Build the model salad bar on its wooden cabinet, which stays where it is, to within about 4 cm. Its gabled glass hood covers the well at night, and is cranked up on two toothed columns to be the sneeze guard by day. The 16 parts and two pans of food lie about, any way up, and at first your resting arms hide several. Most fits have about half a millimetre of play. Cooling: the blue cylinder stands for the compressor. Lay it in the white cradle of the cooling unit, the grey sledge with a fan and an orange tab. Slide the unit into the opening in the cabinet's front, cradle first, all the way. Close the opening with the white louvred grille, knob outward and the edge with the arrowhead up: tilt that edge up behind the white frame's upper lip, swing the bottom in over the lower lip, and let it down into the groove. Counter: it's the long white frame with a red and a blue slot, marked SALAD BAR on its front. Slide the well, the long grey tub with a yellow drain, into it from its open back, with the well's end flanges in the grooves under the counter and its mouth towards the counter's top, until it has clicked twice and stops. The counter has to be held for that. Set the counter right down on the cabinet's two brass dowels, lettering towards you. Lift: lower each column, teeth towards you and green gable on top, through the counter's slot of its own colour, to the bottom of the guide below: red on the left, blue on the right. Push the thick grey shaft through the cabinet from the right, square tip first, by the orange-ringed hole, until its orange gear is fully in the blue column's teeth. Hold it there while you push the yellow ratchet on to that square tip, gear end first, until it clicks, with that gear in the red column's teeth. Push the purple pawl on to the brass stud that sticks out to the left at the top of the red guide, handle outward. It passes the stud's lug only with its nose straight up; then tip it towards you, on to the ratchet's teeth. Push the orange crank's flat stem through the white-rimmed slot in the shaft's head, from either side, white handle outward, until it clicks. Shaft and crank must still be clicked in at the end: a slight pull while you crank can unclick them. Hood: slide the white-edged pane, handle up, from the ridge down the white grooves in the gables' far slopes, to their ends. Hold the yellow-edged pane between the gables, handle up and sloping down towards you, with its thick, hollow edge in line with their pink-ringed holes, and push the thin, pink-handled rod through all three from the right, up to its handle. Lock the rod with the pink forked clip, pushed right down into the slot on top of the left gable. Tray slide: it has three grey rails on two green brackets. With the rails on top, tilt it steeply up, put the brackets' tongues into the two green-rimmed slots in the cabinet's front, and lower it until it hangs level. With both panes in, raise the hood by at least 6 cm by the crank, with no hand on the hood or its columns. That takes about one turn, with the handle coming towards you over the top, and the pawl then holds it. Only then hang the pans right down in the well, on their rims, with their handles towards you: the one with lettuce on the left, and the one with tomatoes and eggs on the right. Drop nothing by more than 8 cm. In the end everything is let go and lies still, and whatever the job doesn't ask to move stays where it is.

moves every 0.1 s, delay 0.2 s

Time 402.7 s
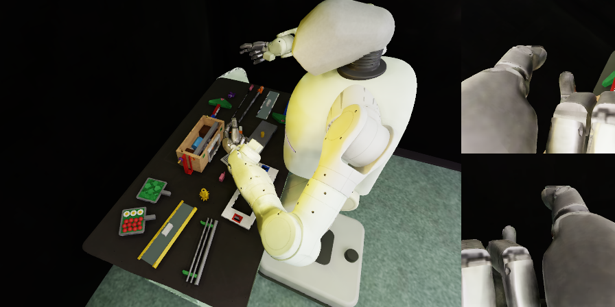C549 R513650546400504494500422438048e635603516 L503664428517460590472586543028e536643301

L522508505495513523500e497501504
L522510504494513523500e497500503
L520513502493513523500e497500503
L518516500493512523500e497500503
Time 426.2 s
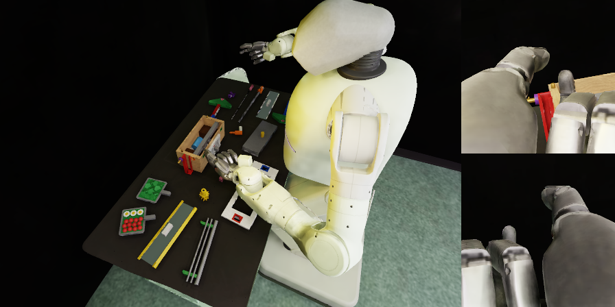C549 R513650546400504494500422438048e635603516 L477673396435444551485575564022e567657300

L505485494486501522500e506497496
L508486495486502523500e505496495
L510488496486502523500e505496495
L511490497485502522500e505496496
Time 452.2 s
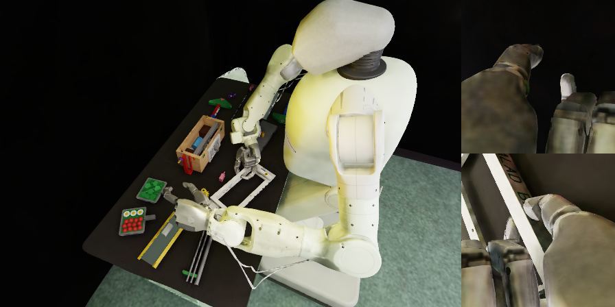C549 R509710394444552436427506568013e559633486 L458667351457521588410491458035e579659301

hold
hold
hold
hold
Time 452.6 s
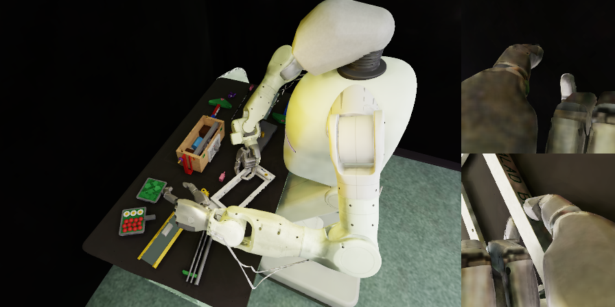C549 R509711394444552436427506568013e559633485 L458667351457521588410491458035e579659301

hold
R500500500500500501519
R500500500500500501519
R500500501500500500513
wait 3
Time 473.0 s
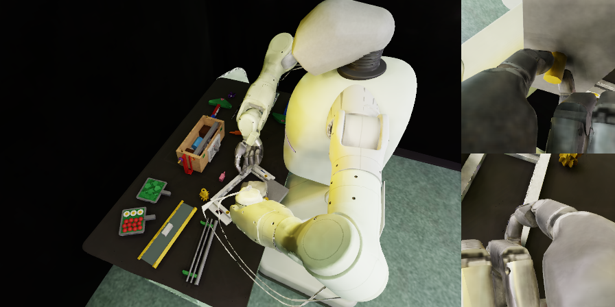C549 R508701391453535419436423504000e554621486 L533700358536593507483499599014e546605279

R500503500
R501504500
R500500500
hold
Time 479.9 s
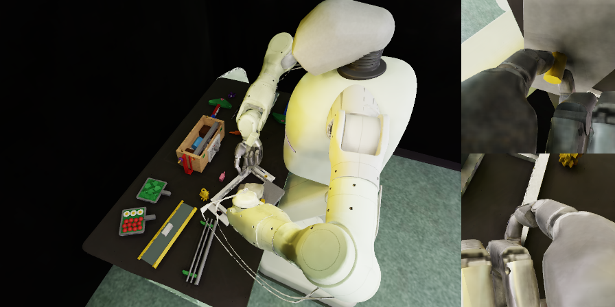C549 R507701390453535419436423504000e553621485 L531705360535593508483498598014e548614280

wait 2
L499500501500501500490
L498500502500503500490
L498500501
L498500501
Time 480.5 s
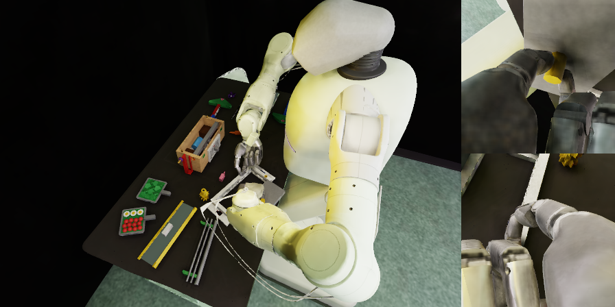C549 R507701390453535419436423504000e553621485 L531705360535593507484498599014e548615280

L498500502500502500490
L497500502
L500500500
L500500500
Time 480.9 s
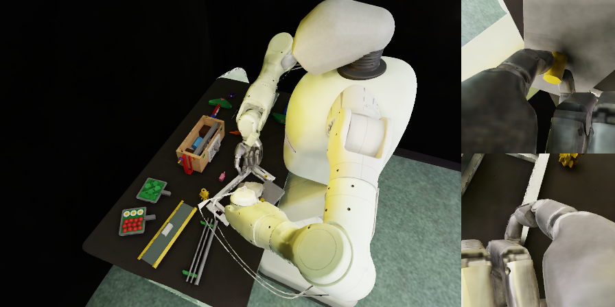C549 R507701390453535419436423504000e553621485 L530706361536593506487499599014e547616280

hold
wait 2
R496497503
R493495507
R495496505
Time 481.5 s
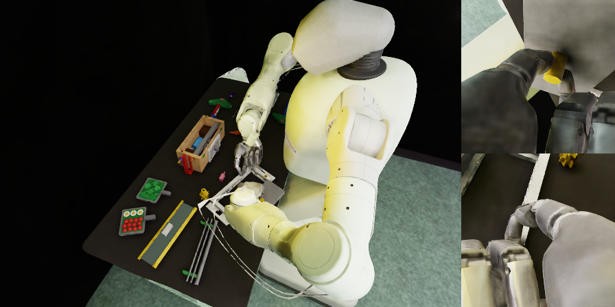C549 R507701391453535419436423504000e553620485 L530706361535593506487498599014e546615280

R495499505
R494500506
R493500507
R495499505
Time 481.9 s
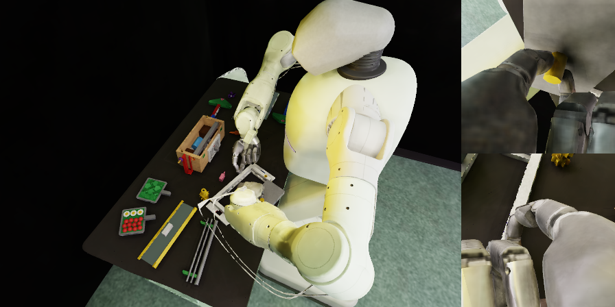C549 R505700393453535419436423504000e553619485 L530706361535593506487498599014e546615280

R496502503
R497505503e496496496
R498505502e496496496
R497503501
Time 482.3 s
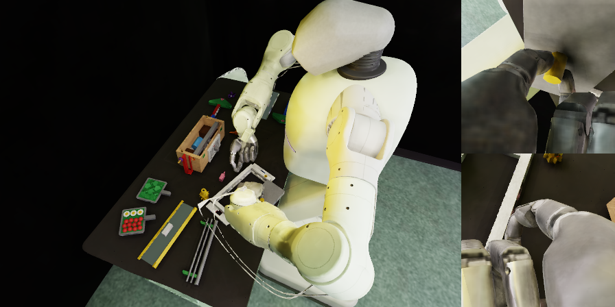C549 R503701395453535419436423504000e553618485 L530706361535593506487498599014e546615280

R499504500
R500505500
R500504500
R500504499
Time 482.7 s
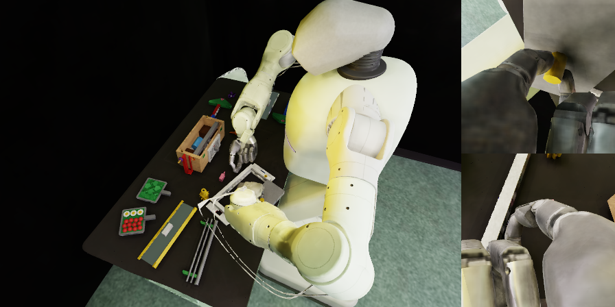C549 R502703396453535419436423504000e552618484 L530706361535593506487498599014e546615280

R500504499
R500503499
R500503500
R501503500e497496497
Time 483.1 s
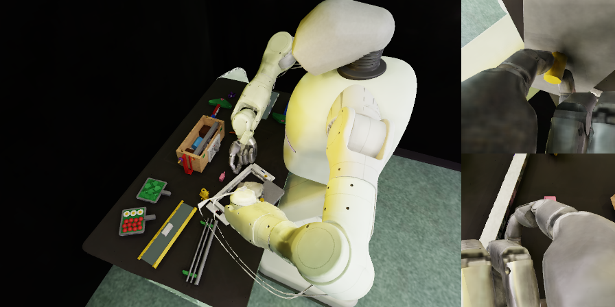C549 R502705396453535419436423504000e552619483 L530706361535593506487498599014e546615280

R501502500e497496496
R500501499
R500503498
R501503498
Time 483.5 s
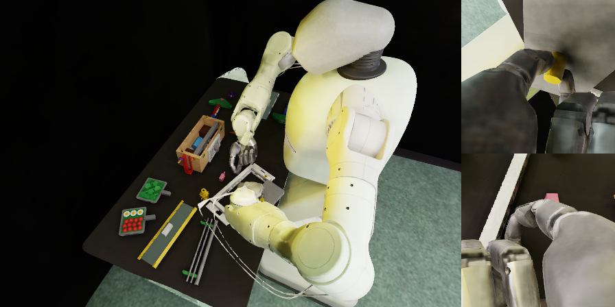C549 R502706396453535419436423504000e551618483 L530706361535593506487498599014e546615280

R501502499
R501502499
R501502499
hold
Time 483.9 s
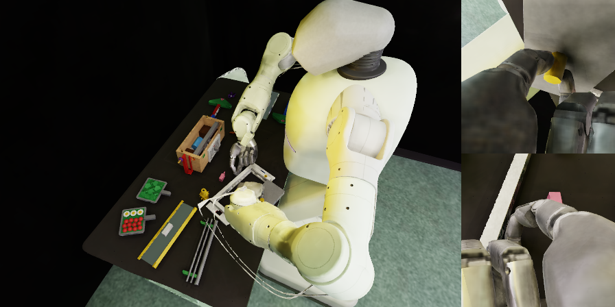C549 R503707395453535419436423504000e551619482 L530706361535593506487498599014e546615280

hold
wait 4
L497500503
L494500505
L493499506
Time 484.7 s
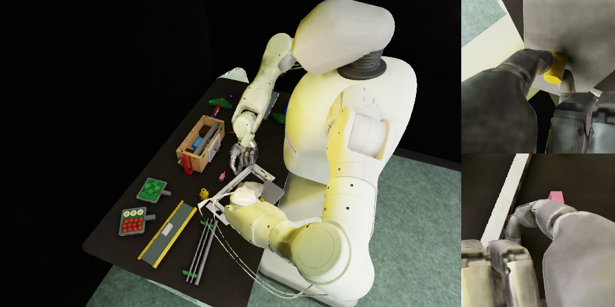C549 R503707395453535419436423504000e551619482 L530706361535593506487498599014e546615281

L492499507
L493500507
L493500507
L493500507
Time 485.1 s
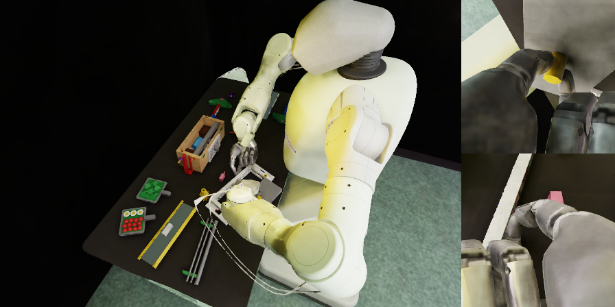C549 R503707395453535419436423504000e551619482 L528706363535593506487498599014e544617282

L492500507
L493500507
L492499507
L491499508
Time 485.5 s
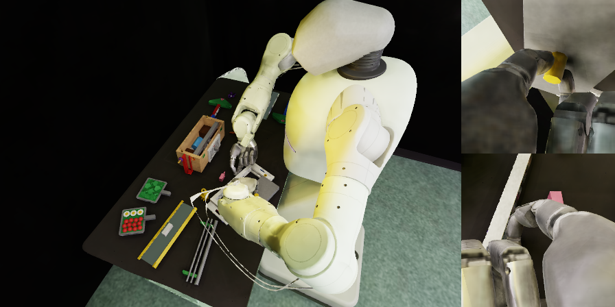C549 R502707395453535419436423504000e551619482 L525706366536593506488499599014e541618284

R502500497 L500500500500500500490
R503500497 L500500500
R502500498 L498500501
L498500502
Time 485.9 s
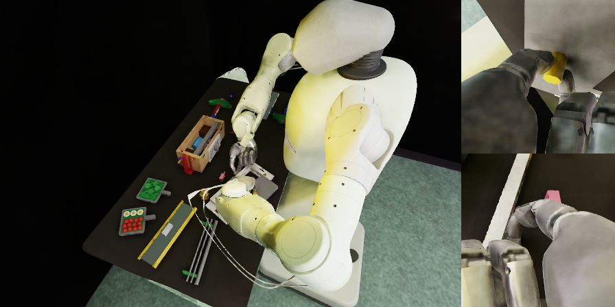C549 R502707395453535419437423504000e551619482 L524706367536593505488499599013e539618285

hold
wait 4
L497499502
L495499505
L493500507
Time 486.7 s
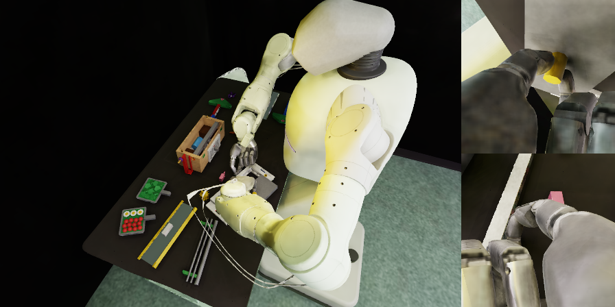C549 R503707395453535419436423504000e551620482 L523706367536593505488499599013e539618285

L492500507
R502499498 L500500500500500500490
L500500500500500500490
L497500502
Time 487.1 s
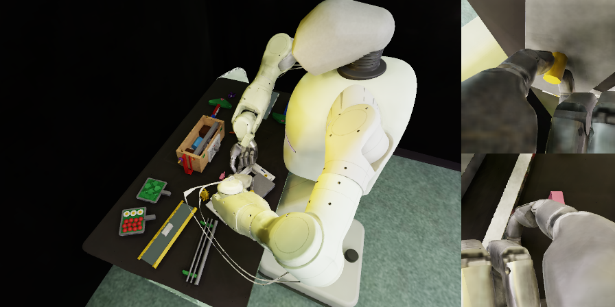C549 R503707395453535419436423504000e551620482 L522706369536593505488499599013e537619287

L498500502
hold
hold
hold
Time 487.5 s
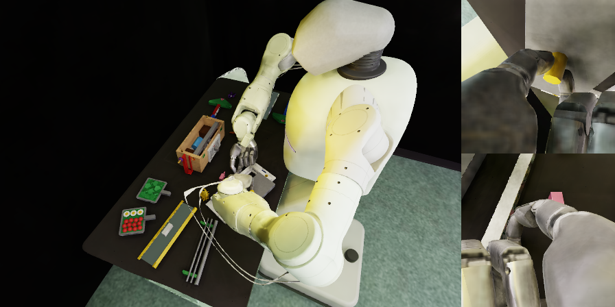C549 R503707395453535419436423504000e551619482 L521706370536593505488499599013e536619287

hold
L497500502
L495500505
L494500506
L494500506
L494499506
L494499506
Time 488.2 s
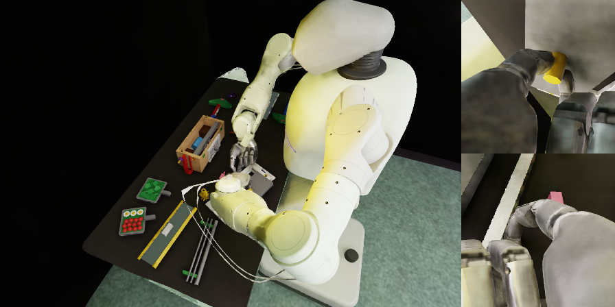C549 R503707395453535419436423504000e551619482 L519706372536593505488499599013e535619288

L496500504
L496500504
L496500504
L496500504
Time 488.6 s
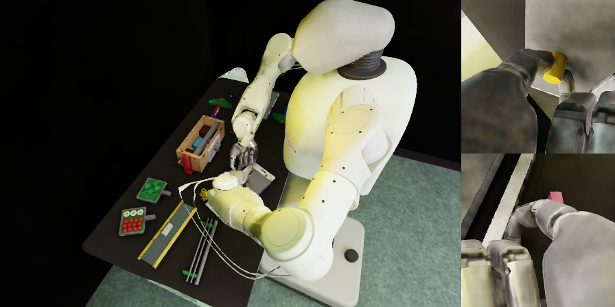C549 R503707395453535419436423504000e551619482 L517706374536593505488499599013e533620290

L496500504e493496505
L496500504e492495505
L496500504
L497500502
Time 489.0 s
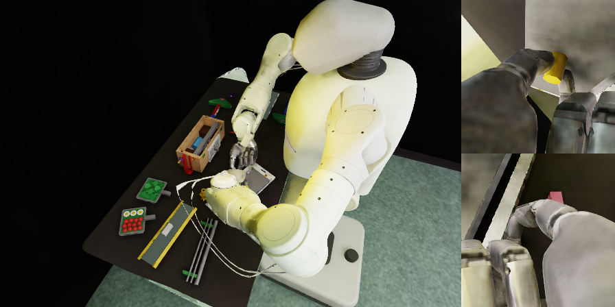C549 R503707395453535419436423504000e551619482 L516706375537593505488499599013e531619291

L497500502
L497500503
L497500503
L497500503
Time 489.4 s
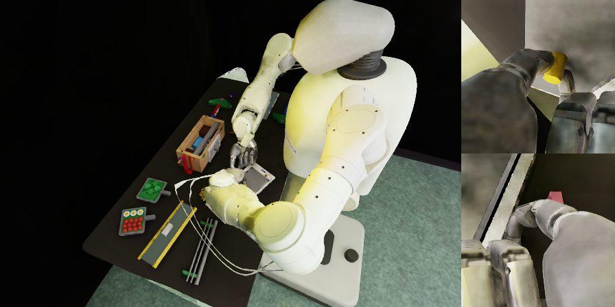C549 R503707395453535419436423504000e551619482 L514706376537593505488499599013e529619293

L500500500
L500500500
hold
hold
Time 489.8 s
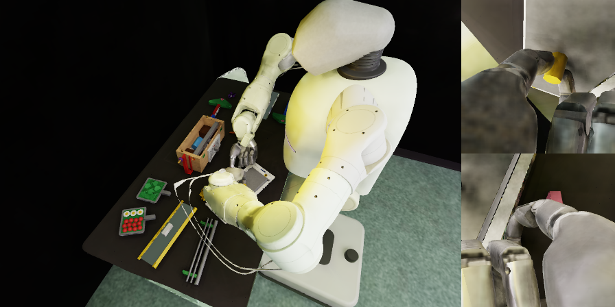C549 R502707395453535419436423504000e551619482 L514706377536593505488499599013e529619293

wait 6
L499500501
L498500502
L497500503
L497500503
L498500502
L498500502e494495504
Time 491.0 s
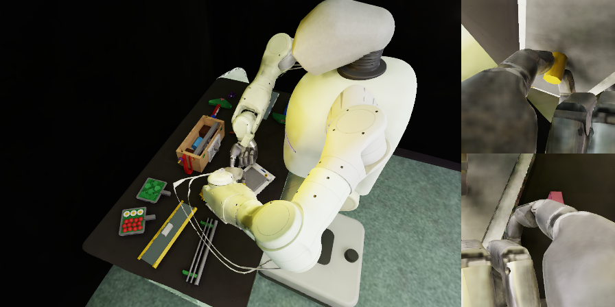C549 R503707395453535419436423504000e551619482 L513706377536593505488499599013e528620294

L500500500
hold
hold
hold
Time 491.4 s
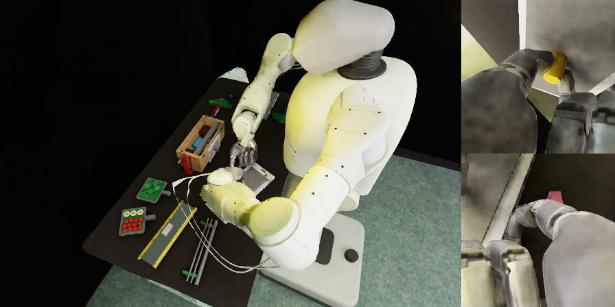C549 R502707395453535419436423504000e551619482 L513706378537593505488499599013e527618294

hold
R503496504 L500498500
R505493508 L500495500
R505491510 L499494500
R502495507 L499497500
R501497506 L500493499499500499490
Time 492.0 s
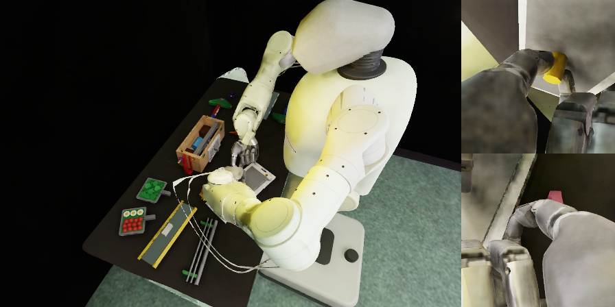C549 R504705397453535419436423504000e552618484 L513705378536593505488499599013e527618294

R503495508 L501488498499499498490e500490498
R503494509 L501486498e501489496
R502494509 L500485499499499499490
R501497507 L501491499
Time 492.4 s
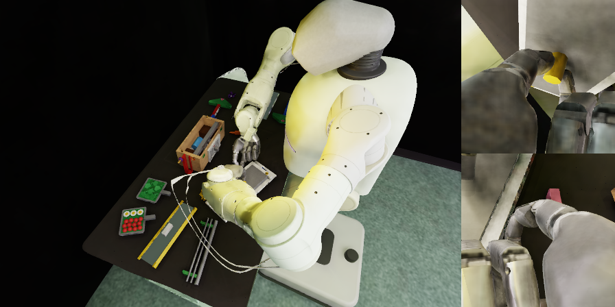C549 R506703399453535419436423504000e553616487 L513701377537593505487500599013e528616293

R499500504 L504494495498495496490
R499501502 L507494491496491493490
L506494491496492493490
Re497495498 L505493491496493493490
